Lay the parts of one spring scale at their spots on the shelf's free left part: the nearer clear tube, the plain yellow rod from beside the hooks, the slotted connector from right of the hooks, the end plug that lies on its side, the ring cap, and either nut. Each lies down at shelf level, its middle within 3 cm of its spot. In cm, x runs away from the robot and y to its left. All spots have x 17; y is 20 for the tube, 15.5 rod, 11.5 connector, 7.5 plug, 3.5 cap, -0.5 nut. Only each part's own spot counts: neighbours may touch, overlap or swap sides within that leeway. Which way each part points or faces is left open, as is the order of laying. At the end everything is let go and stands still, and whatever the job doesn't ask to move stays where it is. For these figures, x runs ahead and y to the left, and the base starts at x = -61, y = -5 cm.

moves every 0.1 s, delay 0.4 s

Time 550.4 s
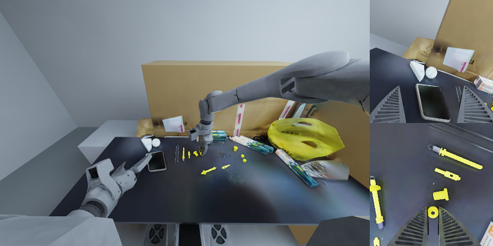C534 R531641372501600501465499594020e590522322 L447607336504538592593465510119e459560174 E500533

R497500503
R497500502
R497500501
R498500500
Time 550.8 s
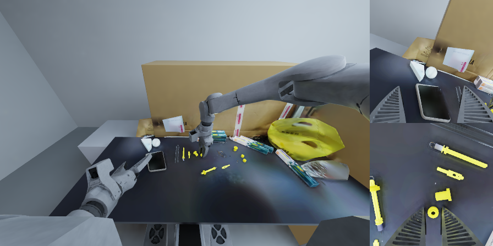C534 R532642371501600500466500594031e590524322 L447607336504538592593465510119e459560174 E500533

hold
hold
hold
hold
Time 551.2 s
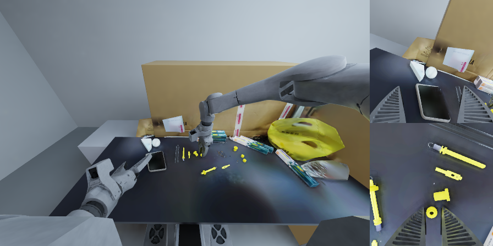C534 R531641372501600501466499594031e591523322 L447607336504538592593465510119e459560174 E500533

R500488500
R500477500
R520470501500497500535
R540469500500495500535
R559481501500493500518
R567492500500491500500
R571498497500491500500
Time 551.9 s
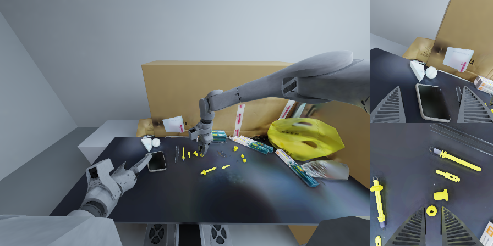C534 R533635371500600501463500593048e595520320 L447607336504538592593465510119e459560174 E500533

R570498497500491500500
R569498497500491501500
R570499498500492501500e530509468
R563499498500493500500e523510473
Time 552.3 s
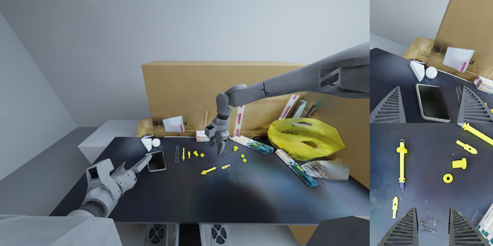C534 R559631371501600501451500587065e610516310 L447607336504538592593465510119e459560174 E500533

R557501496499494500500
R543501497499495500500
R531500498500497500500
R516500499
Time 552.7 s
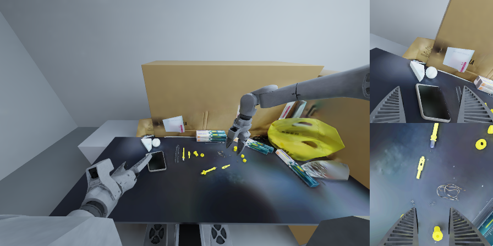C534 R586631370501600501439499579065e621517299 L447607336504538592593465510119e459560174 E500533

R506499500
R502499500
R502500500
R502500499
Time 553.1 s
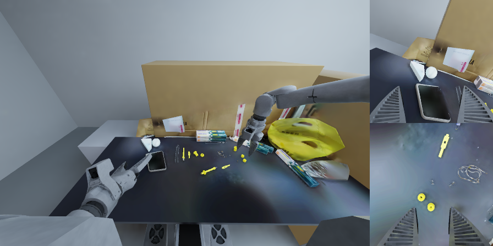C534 R598631369500600501435500576065e625519294 L447607336504538592593465510119e459560174 E500533

R502500499
hold
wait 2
R501504500500496500473
R501507500500493500473
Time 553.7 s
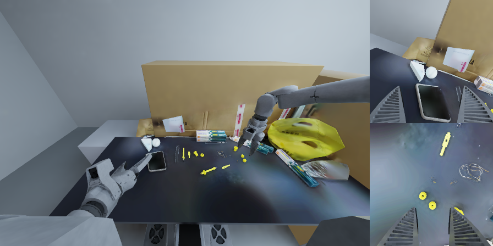C534 R599631369500600501435500576065e625519294 L447607336504538592593465510119e459560174 E500533

R500510498499494500490
R500510498499496500500
R500512499
R499513499
R499514498
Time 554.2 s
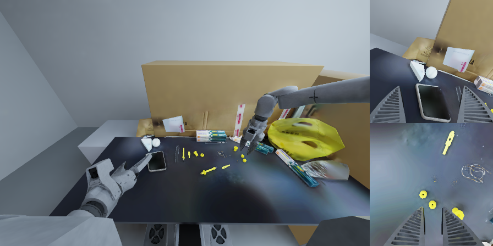C534 R599633369500600501430499572037e625520294 L447607336504538592593465510119e459560174 E500533

R500515499
R501513499
R501510499
R501507500
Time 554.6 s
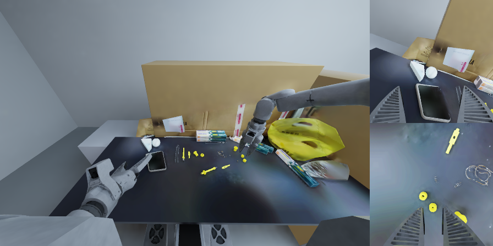C534 R599637369500600501429499570037e624521295 L447607336504538592593465510119e459560174 E500533

R501505500
R500503500500500500472
R500502500500500500472
R501501500500500500489
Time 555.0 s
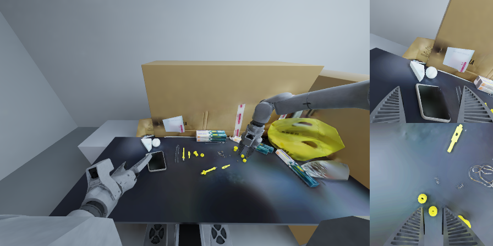C534 R599641369500600501429500570037e624522296 L447607336504538592593465510119e459560174 E500533

R501501500500500500495
R500501500500500500495
R500501499500500500495
R500496499500500500504
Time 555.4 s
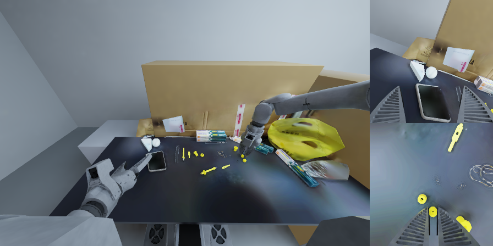C534 R599641369500600501429499570015e624523296 L447607336504538592593465510119e459560174 E500533

R500490499
R500478501
R499469501
R498478501
R497491502
R497498500
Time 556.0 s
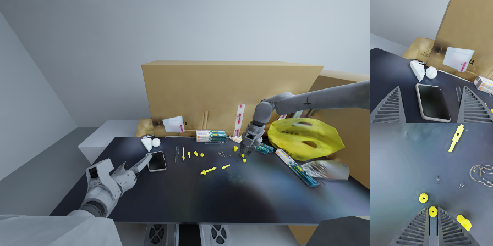C534 R600638368501600501429500570015e624522295 L447607336504538592593465510119e459560174 E500533

R497498500
R498498500
R498498500
R498498500
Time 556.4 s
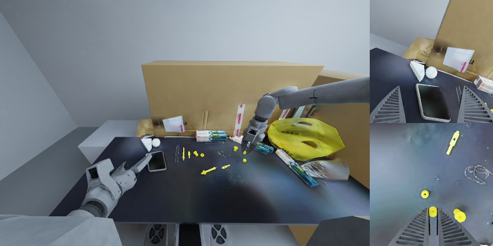C534 R600633369501600501429500570015e625520294 L447607336504538592593465510119e459560174 E500533

R499499500
hold
hold
hold
R490497501
